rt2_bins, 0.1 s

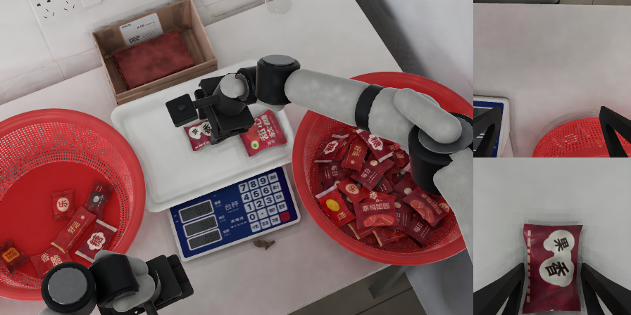R 561 -28 103, 7 36 -93, 100 -3 7, 50. L 312 190 130, 1 2 -100, -2 100 2, 89. Camera 48 159 1181, 37 -17 -91, -42 -91 0

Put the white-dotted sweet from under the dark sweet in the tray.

0 128 127 130 127 129 128 110 128 128 128 128 128 128 3
